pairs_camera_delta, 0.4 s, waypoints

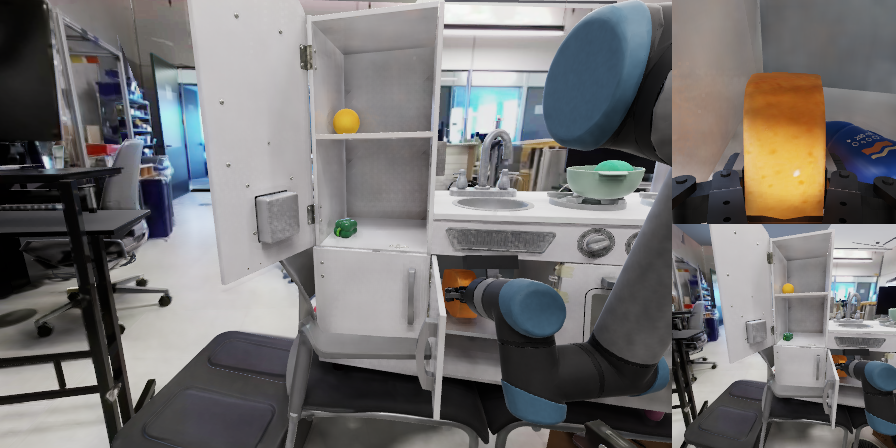R 292 154 733, 7 14 99, 100 -1 -7, 37. Camera 415, -3 -97 -25

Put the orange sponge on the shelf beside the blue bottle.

position x=+0 y=+3 z=+4 rotation rx=+1.3 ry=-0.5 rz=-0.5 grip=-37
